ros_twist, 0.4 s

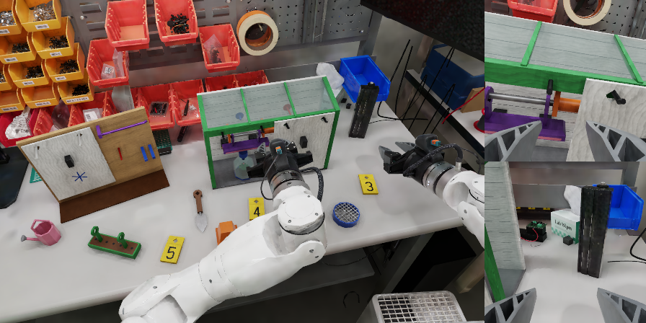R 579 -402 152, 93 19 -33, 20 -98 0, 46. L 577 -92 204, 97 3 -22, 7 -98 17, 33. Camera -8 10 774, 69 -3 -73, -8 -100 -3

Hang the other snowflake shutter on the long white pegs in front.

right_twist: {linear: {x: 0.000, y: 0.000, z: 0.000}, angular: {x: 0.00, y: 0.00, z: 0.00}}
right_gripper: {position: 0.045}
left_twist: {linear: {x: -0.003, y: -0.111, z: -0.049}, angular: {x: 0.18, y: -0.08, z: 0.06}}
left_gripper: {position: 0.034}
